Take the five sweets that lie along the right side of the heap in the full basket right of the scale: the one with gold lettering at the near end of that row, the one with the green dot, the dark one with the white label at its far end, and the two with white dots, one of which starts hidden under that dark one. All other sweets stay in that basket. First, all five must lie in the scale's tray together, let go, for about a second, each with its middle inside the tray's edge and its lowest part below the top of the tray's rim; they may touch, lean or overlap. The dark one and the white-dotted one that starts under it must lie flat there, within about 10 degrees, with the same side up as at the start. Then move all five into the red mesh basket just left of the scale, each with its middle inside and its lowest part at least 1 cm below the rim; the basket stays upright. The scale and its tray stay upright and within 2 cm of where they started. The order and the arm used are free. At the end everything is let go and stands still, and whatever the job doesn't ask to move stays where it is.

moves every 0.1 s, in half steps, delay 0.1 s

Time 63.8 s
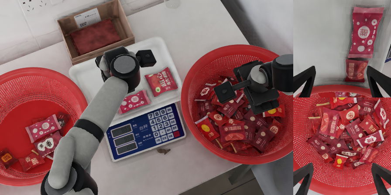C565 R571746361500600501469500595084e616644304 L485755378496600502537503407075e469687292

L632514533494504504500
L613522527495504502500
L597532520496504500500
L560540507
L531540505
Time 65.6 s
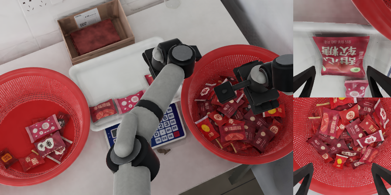C565 R571746361500600501469500595084e616644304 L513764386493600498535500406075e496690305

L515530500
L502532501
L497520501
L494510499
L497500503502500501478
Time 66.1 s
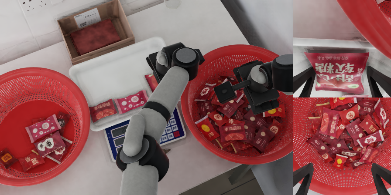C565 R571746361500600501469500595084e616644304 L515770385494600496536499407075e500692306

L497498503502500501478
L495500502499500502488
L499500502500500500495
hold
hold
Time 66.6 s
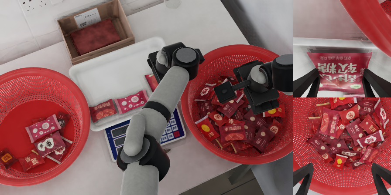C565 R571746361500600501469500595084e616644304 L515770386493600497536500407058e501692306

L501500498500500500506
hold
hold
L496502498
hold
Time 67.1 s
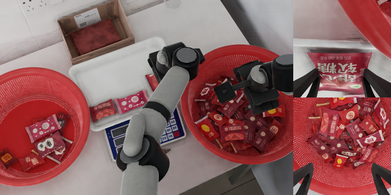C565 R571746361500600501469500595085e616644304 L515769386493600497536500407058e499692305

hold
L491480496
L484458493
L438448481503500499500
L398454469505498498500
L356470455503494499500
L341472452504492500500
